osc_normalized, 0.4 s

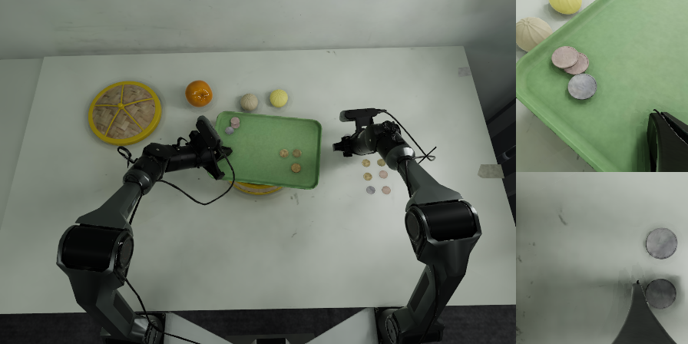R 466 -249 21, 32 3 -95, 11 -99 0, 37. L 433 104 81, 38 -65 -66, -86 -51 0, 0. Camera 55 14 912, 36 1 -93, -2 -100 -2

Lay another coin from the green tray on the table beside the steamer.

[-0.085, 0.122, 0.418, 0.000, 0.016, 0.065, 0.25, 0.000, 0.000, 0.000, 0.000, 0.000, 0.000, 1.00]
